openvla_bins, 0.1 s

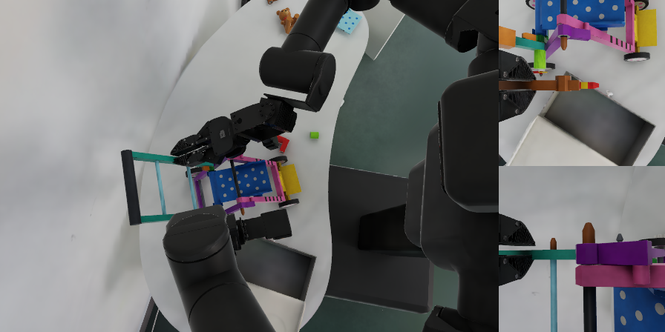R -155 -15 727, -85 28 44, 20 95 -23, 12. L -53 159 716, 1 23 97, 21 95 -23, 12. Camera 963, 0 -24 -97

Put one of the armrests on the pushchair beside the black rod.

128 128 128 128 128 128 0 128 125 129 128 128 128 0
